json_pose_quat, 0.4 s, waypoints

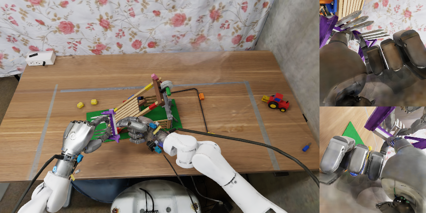R 444 130 194, 2 100 6, -58 -4 82, 0, tips -35 -162 231, -36 -165 233, -19 -148 138, 2 -149 134, 22 -157 126. L 431 159 201, 64 -45 -62, 74 16 65, 15, tips -68 157 223, -69 181 225, -35 155 127, -17 158 124, 2 165 116. Camera 33 -8 896, 56 -3 -83, -6 -100 0
{"right": {"position": [0.444, 0.130, 0.194], "rotation": [0.229, -0.199, 0.655, 0.692], "gripper": 0.000, "thumb": [-0.035, -0.162, 0.231], "index": [-0.036, -0.165, 0.233], "middle": [-0.019, -0.148, 0.138], "ring": [0.002, -0.149, 0.134], "little": [0.022, -0.157, 0.126]}, "left": {"position": [0.431, 0.159, 0.201], "rotation": [0.427, 0.644, 0.630, 0.080], "gripper": 0.015, "thumb": [-0.068, 0.157, 0.223], "index": [-0.069, 0.181, 0.225], "middle": [-0.035, 0.155, 0.127], "ring": [-0.017, 0.158, 0.124], "little": [0.002, 0.165, 0.116]}}

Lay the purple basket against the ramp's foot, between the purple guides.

{"right": {"position": [0.443, 0.073, 0.206], "rotation": [0.220, -0.226, 0.671, 0.671], "gripper": 0.013, "thumb": [-0.037, -0.159, 0.233], "index": [-0.036, -0.167, 0.233], "middle": [-0.019, -0.147, 0.138]}, "left": {"position": [0.483, 0.194, 0.130], "rotation": [0.358, 0.634, 0.683, -0.051], "gripper": 0.000}}
